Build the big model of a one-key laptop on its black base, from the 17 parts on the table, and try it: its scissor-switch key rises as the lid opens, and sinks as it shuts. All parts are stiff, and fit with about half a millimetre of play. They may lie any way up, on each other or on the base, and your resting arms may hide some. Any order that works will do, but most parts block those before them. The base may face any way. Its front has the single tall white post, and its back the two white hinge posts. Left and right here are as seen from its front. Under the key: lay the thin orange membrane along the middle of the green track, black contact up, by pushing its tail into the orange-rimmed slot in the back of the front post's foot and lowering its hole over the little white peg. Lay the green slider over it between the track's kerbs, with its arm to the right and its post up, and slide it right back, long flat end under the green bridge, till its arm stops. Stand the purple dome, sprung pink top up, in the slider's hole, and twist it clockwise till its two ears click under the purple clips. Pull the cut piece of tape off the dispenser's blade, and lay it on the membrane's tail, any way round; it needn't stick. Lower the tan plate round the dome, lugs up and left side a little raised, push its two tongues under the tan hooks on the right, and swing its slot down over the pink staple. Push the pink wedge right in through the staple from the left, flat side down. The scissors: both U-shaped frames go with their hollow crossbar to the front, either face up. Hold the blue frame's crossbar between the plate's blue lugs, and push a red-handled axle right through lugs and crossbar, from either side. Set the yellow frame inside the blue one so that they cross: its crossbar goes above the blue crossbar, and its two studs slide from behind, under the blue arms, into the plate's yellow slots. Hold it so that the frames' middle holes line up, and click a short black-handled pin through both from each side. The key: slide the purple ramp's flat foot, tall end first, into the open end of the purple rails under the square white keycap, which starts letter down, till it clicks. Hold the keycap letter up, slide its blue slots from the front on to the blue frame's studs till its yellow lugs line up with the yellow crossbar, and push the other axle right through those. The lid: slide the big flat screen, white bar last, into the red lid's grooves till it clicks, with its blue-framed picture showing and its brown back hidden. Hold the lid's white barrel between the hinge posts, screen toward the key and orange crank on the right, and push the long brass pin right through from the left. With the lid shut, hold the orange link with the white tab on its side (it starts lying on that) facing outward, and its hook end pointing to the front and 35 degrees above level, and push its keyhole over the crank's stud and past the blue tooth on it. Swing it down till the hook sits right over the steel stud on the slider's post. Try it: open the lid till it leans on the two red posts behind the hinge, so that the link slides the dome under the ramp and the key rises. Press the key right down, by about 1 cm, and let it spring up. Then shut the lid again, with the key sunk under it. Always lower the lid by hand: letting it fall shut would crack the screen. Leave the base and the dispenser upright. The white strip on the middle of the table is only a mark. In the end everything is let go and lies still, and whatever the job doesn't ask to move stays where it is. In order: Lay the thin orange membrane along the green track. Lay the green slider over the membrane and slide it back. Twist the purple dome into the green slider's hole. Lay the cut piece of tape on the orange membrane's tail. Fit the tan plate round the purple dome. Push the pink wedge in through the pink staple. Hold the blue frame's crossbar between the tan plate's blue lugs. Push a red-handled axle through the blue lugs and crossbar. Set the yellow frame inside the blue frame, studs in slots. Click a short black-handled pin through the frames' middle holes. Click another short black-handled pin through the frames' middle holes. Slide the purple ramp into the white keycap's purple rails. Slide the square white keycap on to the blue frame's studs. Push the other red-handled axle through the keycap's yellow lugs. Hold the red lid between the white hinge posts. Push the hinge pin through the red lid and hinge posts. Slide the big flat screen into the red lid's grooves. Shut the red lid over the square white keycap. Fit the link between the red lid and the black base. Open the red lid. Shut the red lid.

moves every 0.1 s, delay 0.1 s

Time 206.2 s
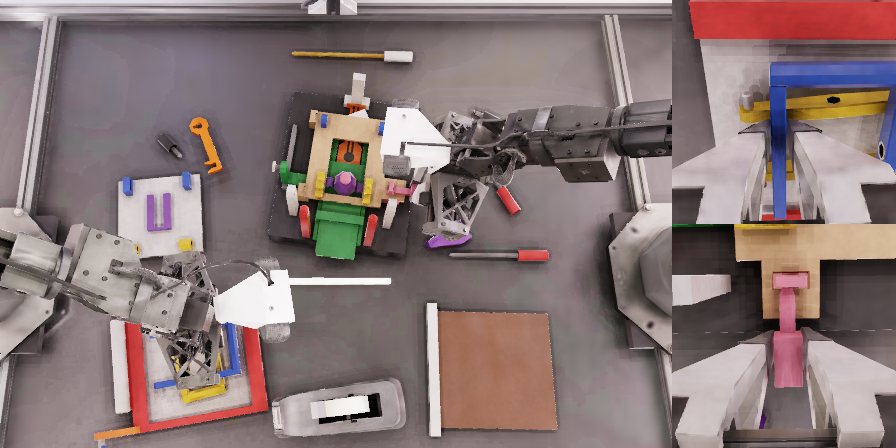C573 R535690317463593505516500599013 L465696275498600503516503401008

R499500504
R498498504
R501499503500501501490
R503499503
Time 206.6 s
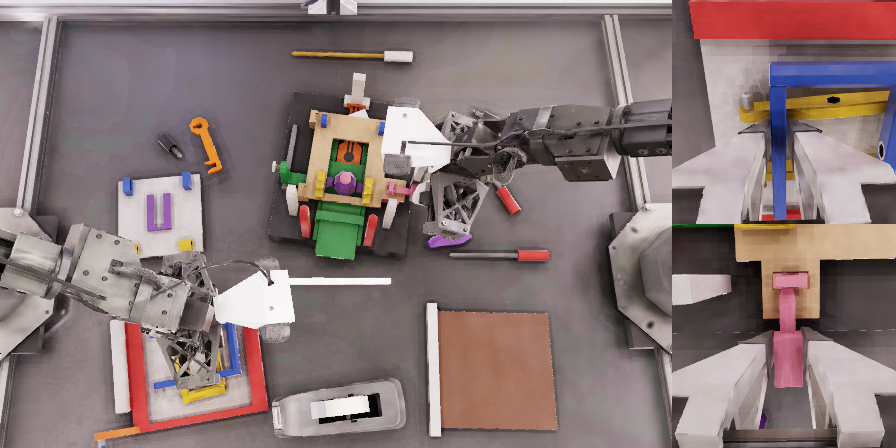C573 R535690317463593505516501599013 L465696275498600503516503401008

R502499503
R502499504
R501500503
R502501502
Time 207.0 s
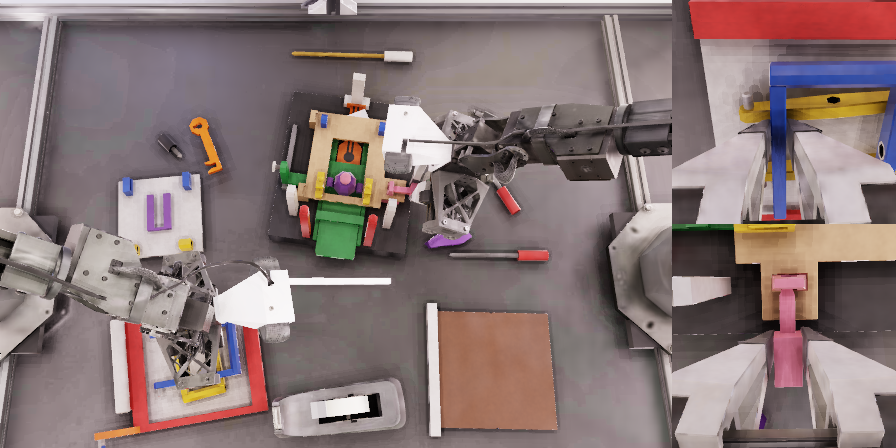C573 R535689317462592505516501599013 L465696275498600503516503401008

R502501501
R502501501
R501501502
R502502502
R502501502
R502501502
R502501502
R502501502
R502501502
R501500503
R502501502
R502501502
R502501502
R500502503501501499490
R498503504
R495503502500500498490
R493502500
R491501500
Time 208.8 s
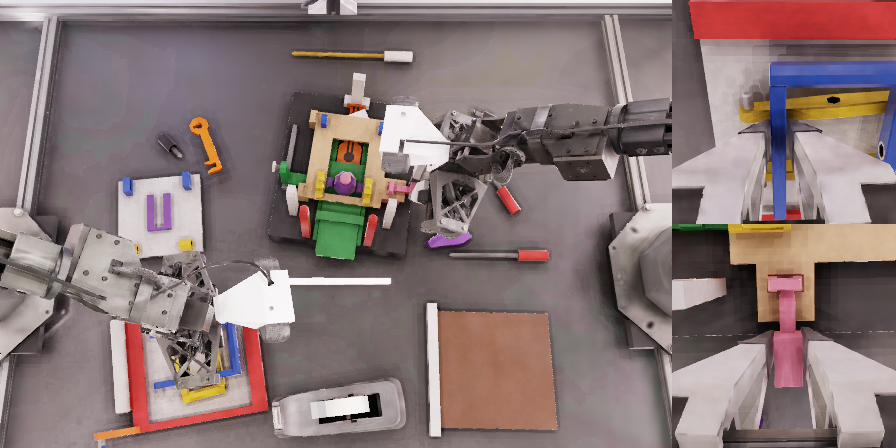C573 R534689318464593506516500599013 L465696275498600503516503401008

R490501502
R488500502
R488501501
R491501501
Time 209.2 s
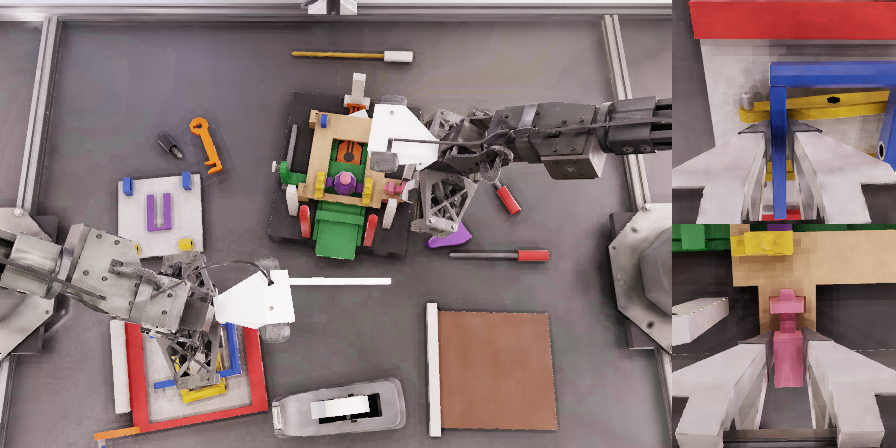C573 R531689318464593506516500599013 L465696275498600503516503401008

R492501501
R491501501
R493501501
R494501500
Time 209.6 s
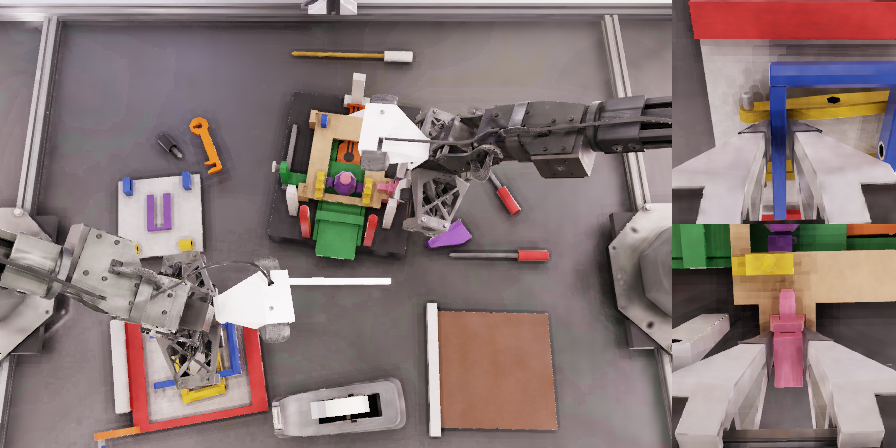C573 R530689318465593506516500599013 L465696275498600503516503401008

R494501501
R496500501
R498501500
R498501500
R498500501
R497500501
R498501500
R497500501
R498500501
R497500500
R497500500
R498501500
R498501500
R498501500
R497500501
R497500500
R498501500
R498501500
R498501500500500501514
R497500500500499501512
R498500501500500501509
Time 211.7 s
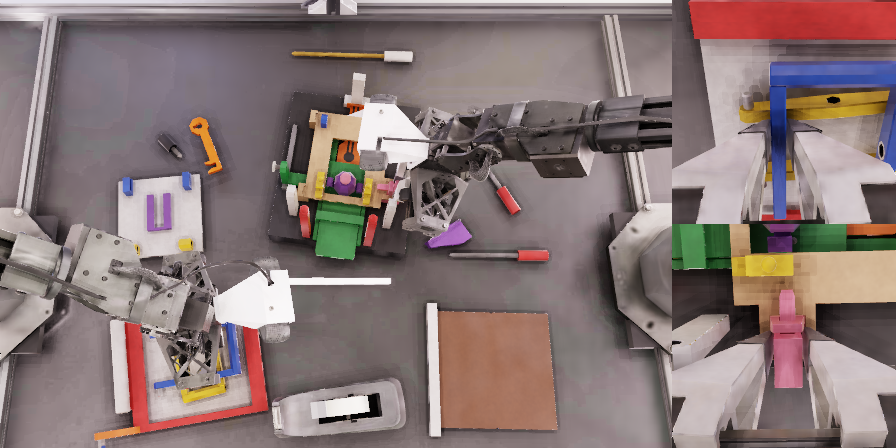C573 R529689318464593506516500599024 L465696275498600503516503401008

R499502500
hold
hold
hold
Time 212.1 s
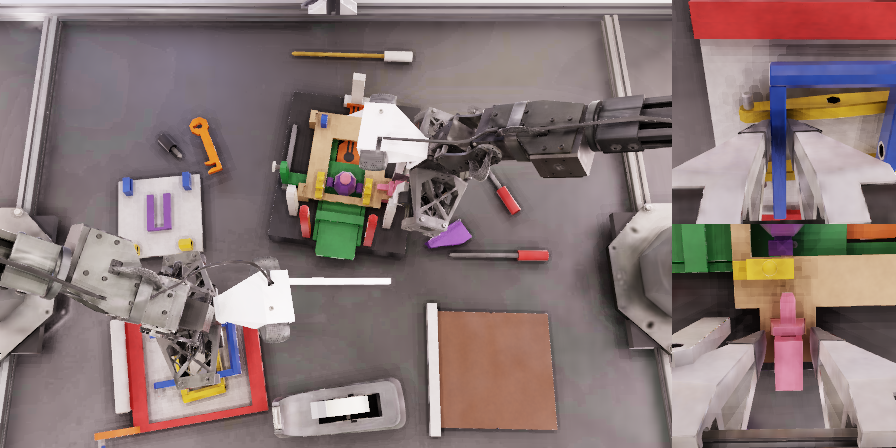C573 R529689318464593506516500599024 L465696275498600503516503401008

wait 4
R504492501 L500490499
R508483501 L500479498500501500493
R516475500 L502467501500498500493
R523472498 L506458503499495498493
R525482496501506501500 L508454506498491499493
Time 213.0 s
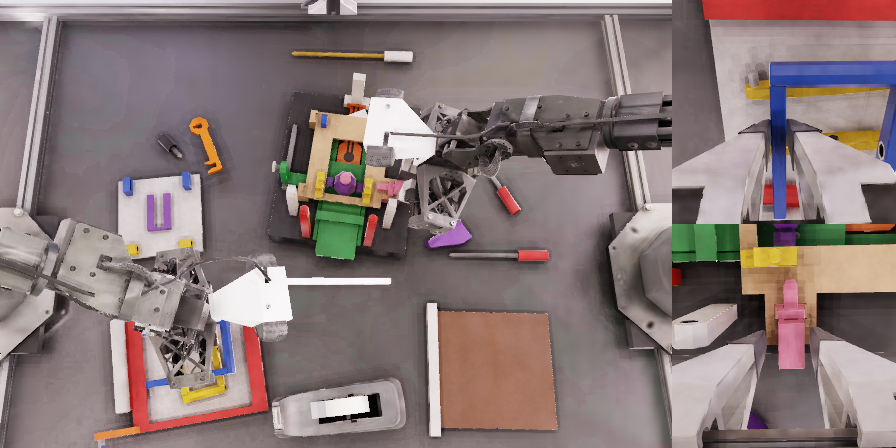C573 R532683317464593505516500599024 L464688275496600503517504402008

R522493496501512502500 L508454509497488500493
R516500496501512502500 L508462509497488500493
R516501494502510502500 L508463510497488500493
R518502494502509501500 L509460511498488500493
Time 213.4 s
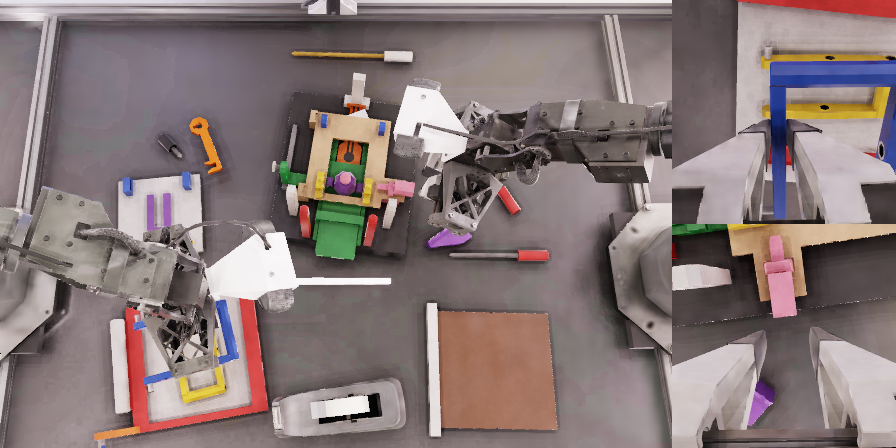C573 R538681316463592512531500595024 L466675277494600500529502404008

R521503494502510501500 L510456512498487500493
R516503497501507500500 L508467509498491499493
R516503497501506501500 L510471515498490500493
R519503496501508501500 L515469520497488500493
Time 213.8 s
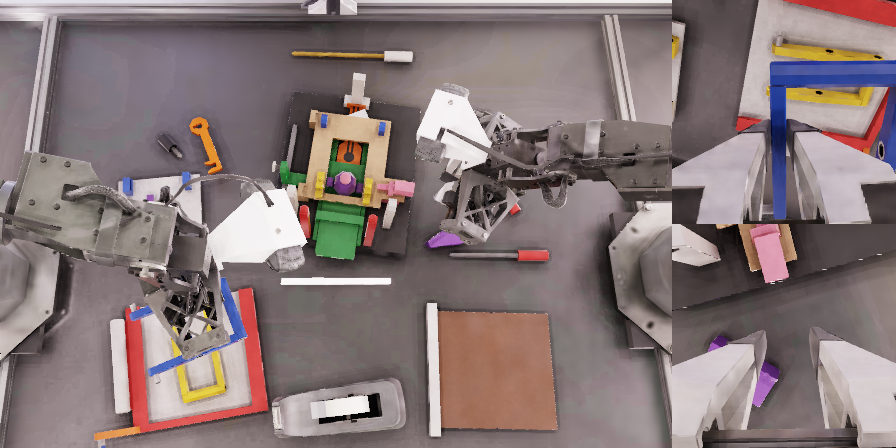C573 R544682315463591517541500591024 L468664280493600498540501408008

R521504495501510501500 L518467525497486500493
R523504494502510501500 L520475530497483501493
R526505494502511500500 L522481533497482502493
R521504495502508500500 L518488528497485502493
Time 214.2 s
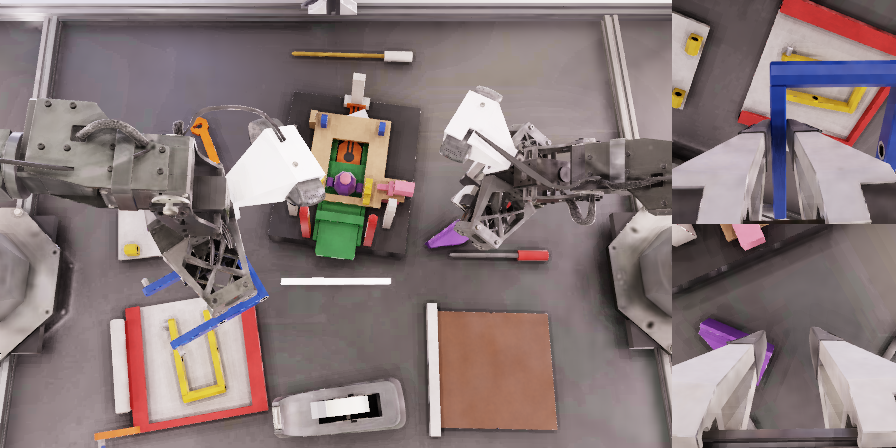C573 R550682313463590524555500584024 L474655289491599493556499417008

R520505496502508500500 L519492529497486501493
R521505497502509500500 L522495531497486501493
R522506496502509499500 L523495534498486500493
R522506496502509499500 L523496537498486500493
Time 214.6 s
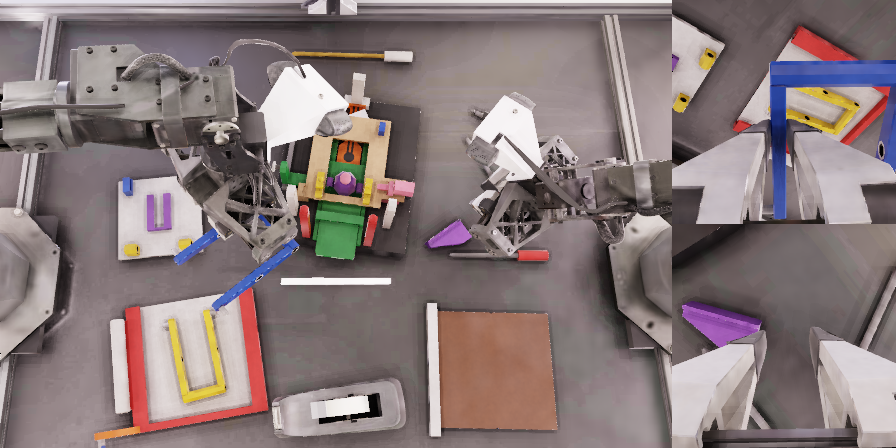C573 R556683312465589529565500576024 L481654299490599489568498427008

R523505497502509500500 L524496537498486500493
R523506497502509499500 L525497538497486501493
R517505498502506499500 L517497528498490500493
R520506497502508499500 L517497528498489500493
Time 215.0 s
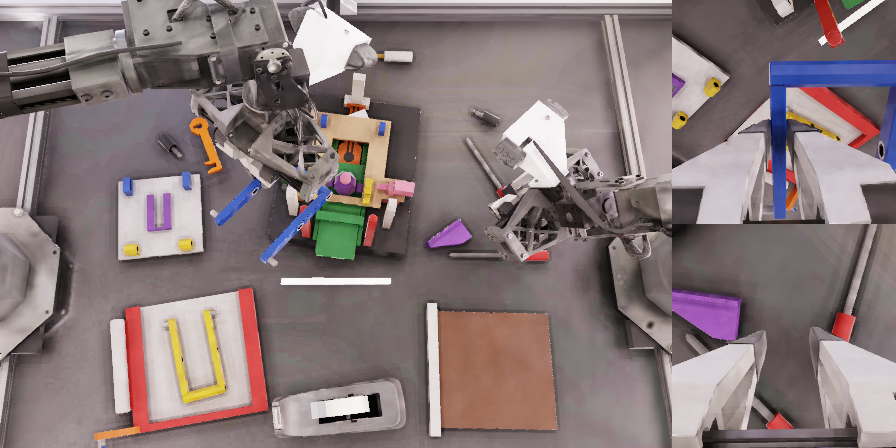C573 R562683311467588534573501568024 L488654311490598485578498438008

R525506497502512500500 L520496531498487500493
R525507497502511499500 L518497529498487500493
R524507498502509498500 L518502531498486501493
R524507498502509498500 L520506533498484500493
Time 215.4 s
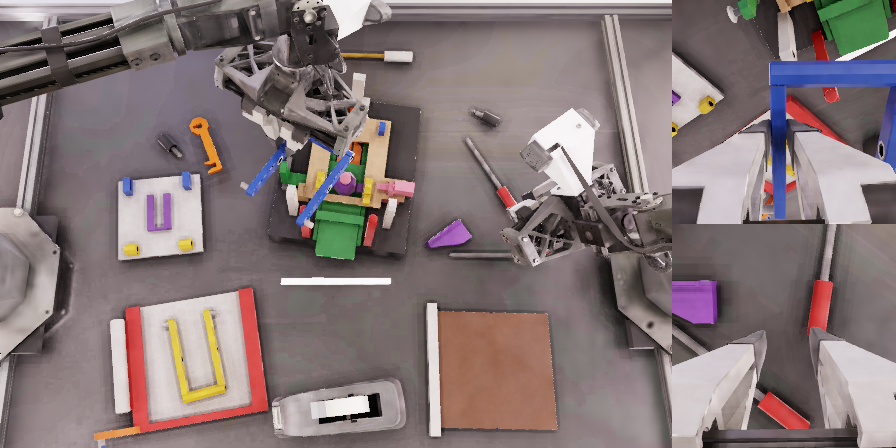C573 R568684309470587539582503557024 L494655320490598481587499450008

R519505499503507498500 L516506527498487500493
R513505501503504498500 L513513524498489500493
R507504502 L513520522498489499493
R505503503 L514527522498488499493
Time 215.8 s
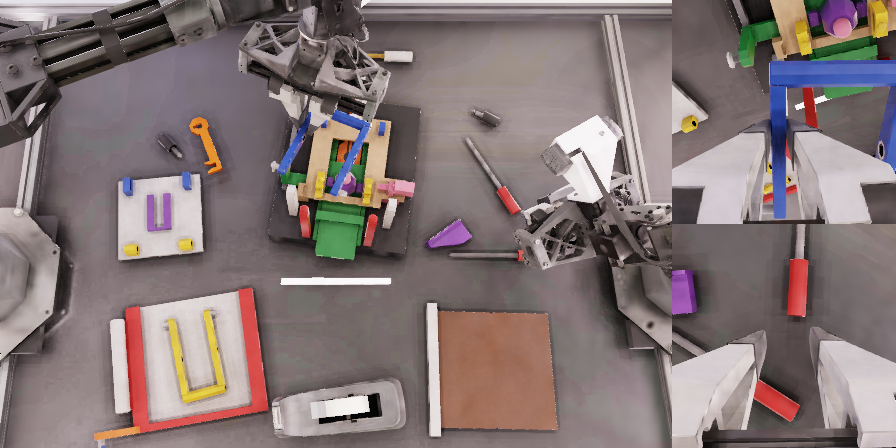C573 R572685308472586542586503551024 L499662328490597477593500463008

R505504503501500497500 L510517517500492499493
R505503502 L507516514500492499493
R505504502 L506516511499491499493
R505503503 L505519510499491499493
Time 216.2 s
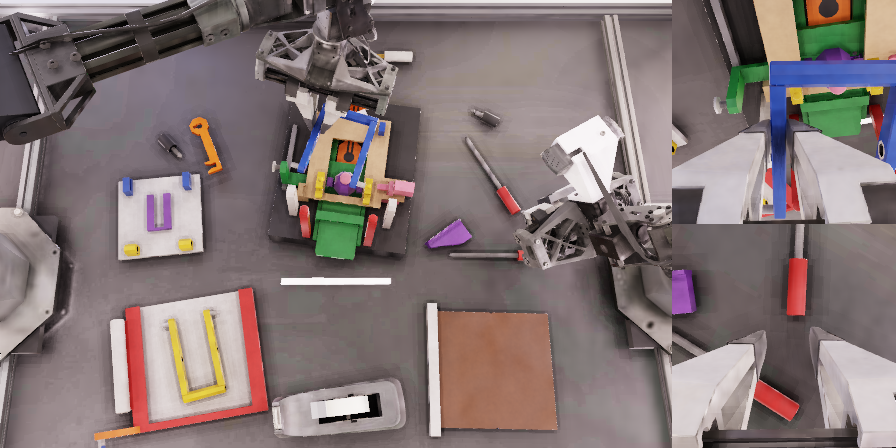C573 R572685308472587542586503551024 L502671331492596475596501472008

R505503503 L504517510499492500493
R505503503 L502514509499493500493
R505503503 L500508506499495500493
R505504503 L500505505499496499493
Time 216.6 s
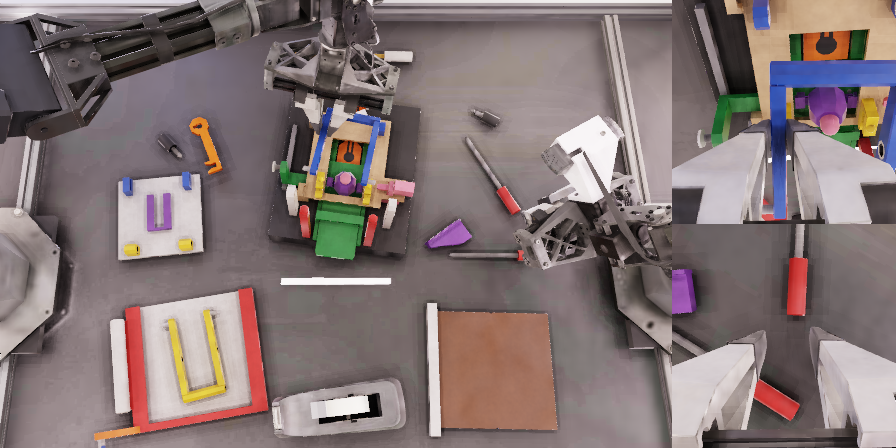C573 R572685308472587542586503551024 L504677334493596474598501479008

R504503503 L500505505499496499493
R505504503501500497500 L500505505500496500493
R505503503 L500504505500496500493
R505503503 L500505505499496500493
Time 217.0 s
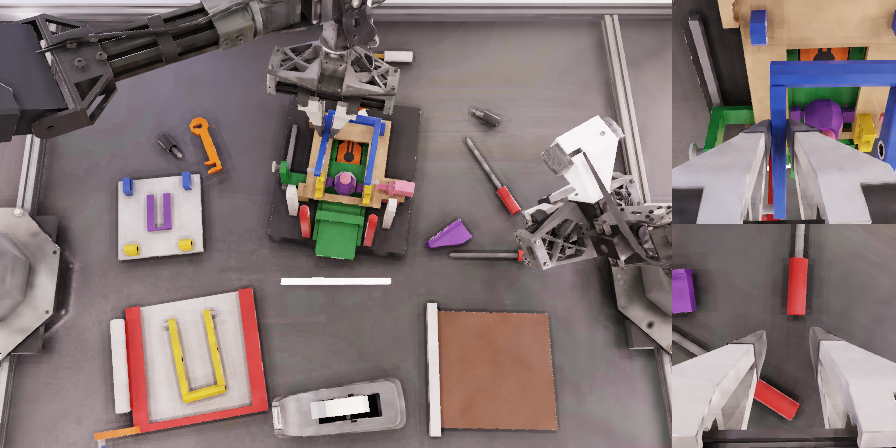C573 R572685308472587541586503552024 L504680334494596473598501482008

R505503503 L500503505499497500493
R505503503 L499500505
R505504503 L500496503
R504503503 L501494502
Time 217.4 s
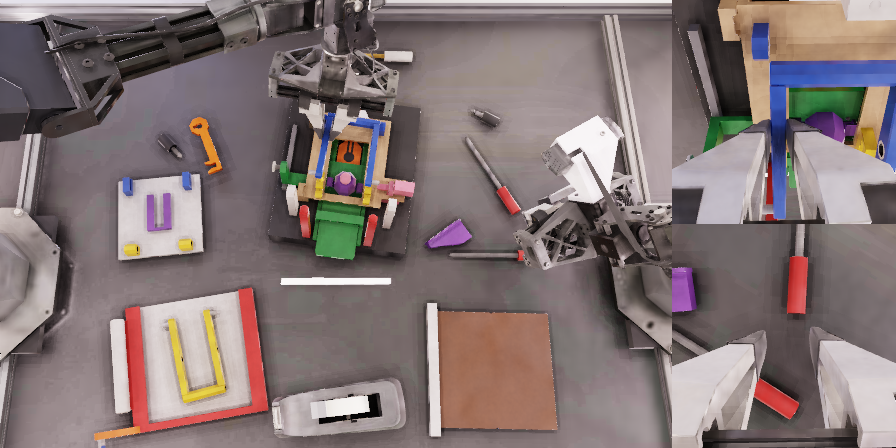C573 R572685308472587541586503552024 L504682334493596472599502483008

R504503503 L501494502
R504503503 L501494503
R504503503 L500494503
R504503503 L501494503
R504503503 L501494503
R504503503 L500494503
R504503503 L501494503
R504503503 L501493503
R504503503 L500494503
R503502503 L501494503
R504503503 L501493503
R504503503 L501493503
R504503502 L500494502
R504511507502502497500 L502495503502499500493
R503520512502503496500 L502496504503499502493
R501527515502505497500 L502497504503499503493
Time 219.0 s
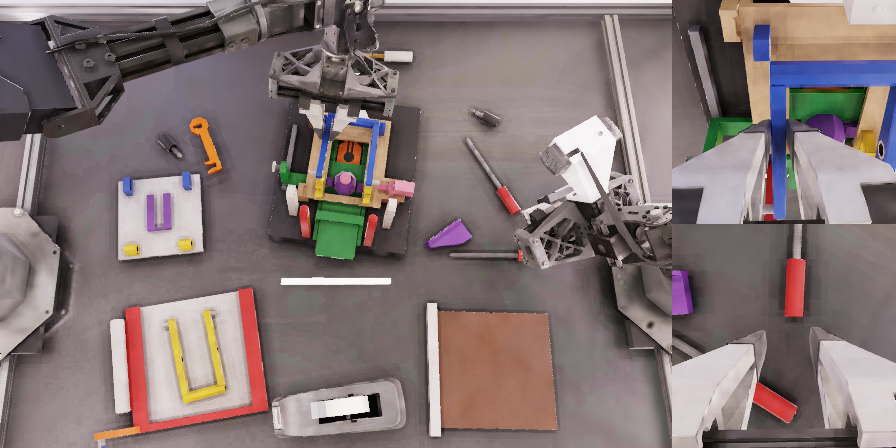C573 R572687309474587543586501550024 L504683335492596473599504485008

R499528515501505497500 L502497504502499503493
R500524512501503497500 L503496502
R500520510 L502496501
R500517509 L502496501
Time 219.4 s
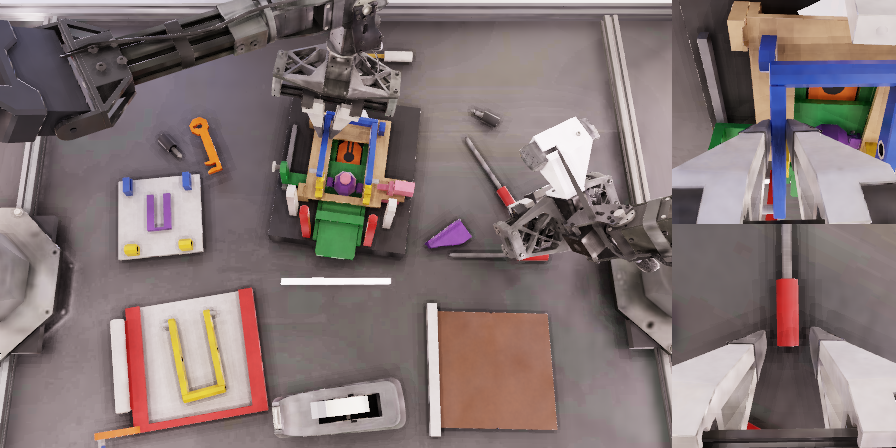C573 R570695313477587544589501546024 L504683336488596474599508485008

R502515507 L502496501
R502512507500501499500 L502496501
R501509506 L502496501
R501509506 L502496501
